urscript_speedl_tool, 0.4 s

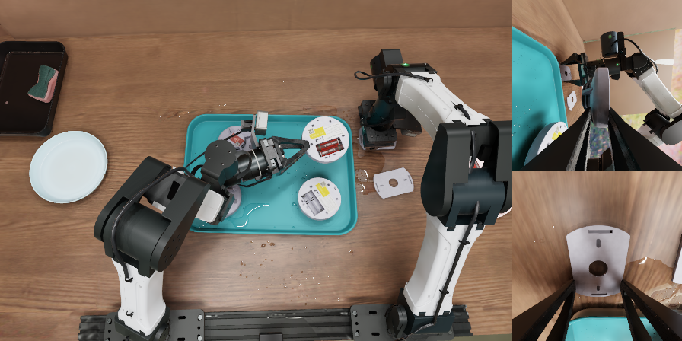R 270 796 364, -1 100 -2, 3 -2 -100, 60. L 91 673 284, 94 1 33, 5 -99 -11, 22. Camera 809, -1 94 33, 100 1 0

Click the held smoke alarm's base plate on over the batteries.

speedl(in_tool([0.004, -0.011, -0.200, 0.01, 0.06, -0.95]), a=5) # right
rq_move(203) # right
speedl(in_tool([0.000, 0.000, 0.000, 0.00, 0.00, 0.00]), a=5) # left
rq_move(255) # left
